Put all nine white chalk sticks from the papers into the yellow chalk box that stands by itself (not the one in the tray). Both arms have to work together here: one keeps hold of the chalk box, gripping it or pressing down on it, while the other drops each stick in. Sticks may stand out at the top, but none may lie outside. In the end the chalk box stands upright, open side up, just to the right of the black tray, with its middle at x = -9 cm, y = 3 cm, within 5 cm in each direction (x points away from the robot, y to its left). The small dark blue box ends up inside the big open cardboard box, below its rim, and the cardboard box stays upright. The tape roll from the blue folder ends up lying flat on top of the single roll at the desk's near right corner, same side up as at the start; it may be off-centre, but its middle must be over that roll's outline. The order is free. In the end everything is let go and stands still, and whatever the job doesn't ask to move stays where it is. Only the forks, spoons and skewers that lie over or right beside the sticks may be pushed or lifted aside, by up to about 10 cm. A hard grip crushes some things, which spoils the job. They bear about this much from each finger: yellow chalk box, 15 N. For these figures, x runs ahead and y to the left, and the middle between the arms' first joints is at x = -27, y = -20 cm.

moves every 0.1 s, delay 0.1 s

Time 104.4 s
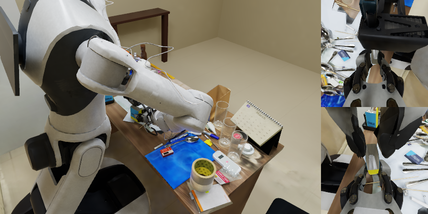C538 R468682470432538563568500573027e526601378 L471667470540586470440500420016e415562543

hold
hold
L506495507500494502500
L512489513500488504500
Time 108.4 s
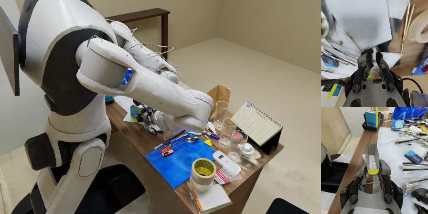C538 R468682470432538563568500573027e526601378 L508694475500600500534500406007e449588507

L499488502
L498476503
L493469511501506496494
L487469517502513492494
L480470520502515490494
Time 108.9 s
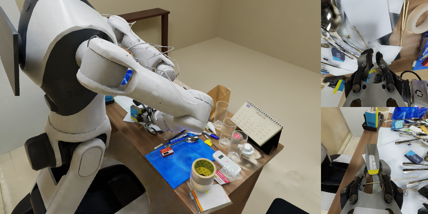C538 R468682470432538563568500573027e526601378 L506686478504600501529500404007e446583515

L476472519502516490494
L474475513501517491494
L474477507500517491494
L474479501498517492494
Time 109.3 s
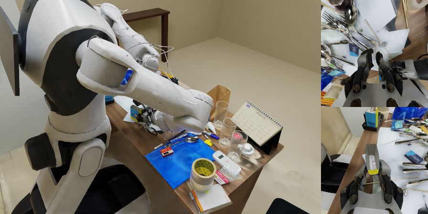C538 R468682470432538563568500573027e526601378 L497676485518598501506500400007e435573530

L474481498497516492494
L473481494498516492494
L470482491498517492494
L471485488497517492494
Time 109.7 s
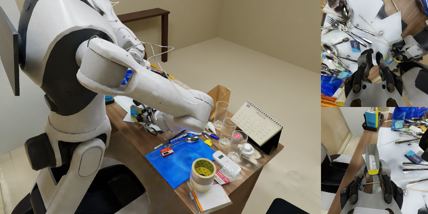C538 R468682470432538563568500573027e526601378 L486668484529595492482498402007e423566539

L472488487497516493494
L475493485498517493494
L477496483498517492494e478501507
L485499490498509496494e485504504
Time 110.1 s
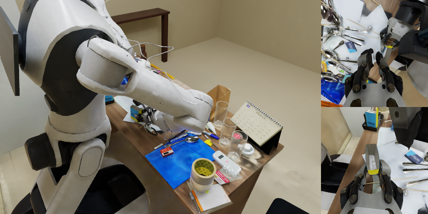C538 R468682470432538563568500573027e526601378 L477664479537591481457499410007e414562543

L487502489498506498494
L490502488499509496494
L487503487498509496494
L490502491498507497494
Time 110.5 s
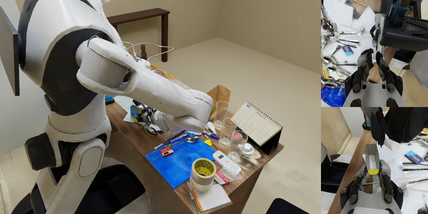C538 R468682470432538563568500573027e526601378 L472665474539588474446500416007e411563544

L492505494499504499494
L496506496
L497507497500501499494
L498506497
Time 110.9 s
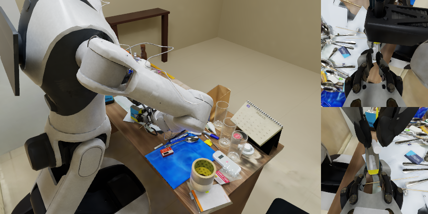C538 R468682470432538563568500573027e526601378 L469666472540587471442500419007e410564544

L497507497500502500494
L498507497
L499504499e497506500
Le496505501
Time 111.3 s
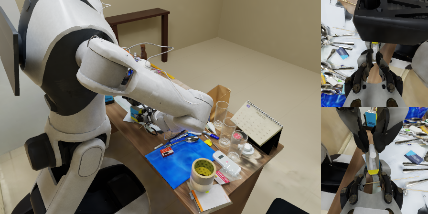C538 R468682470432538563568500573027e526601378 L468669471540587471440500420007e410566544

hold
hold
hold
L501500500500500499514
L500500500500500499511
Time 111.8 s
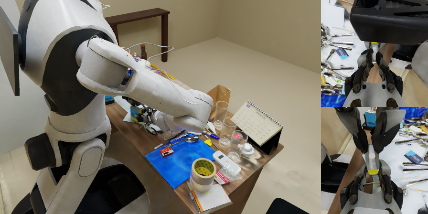C538 R468682470432538563568500573027e526601378 L468669471540587471440500420008e410567544

L500500500499500500508
hold
hold
hold
